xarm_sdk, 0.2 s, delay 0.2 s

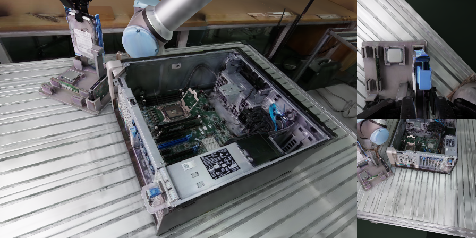R 35 -232 208, 7 7 -100, -71 71 0, 24. Camera 717 -271 494, -55 39 -74, 42 90 16
arm.set_servo_cartesian([34.9, -231.8, 207.9, -179.8, 5.7, -135.1])
arm.set_gripper_position(231)

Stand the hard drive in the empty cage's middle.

arm.set_servo_cartesian([37.5, -230.6, 287.9, -179.8, 5.6, -135.1])
arm.set_gripper_position(1)
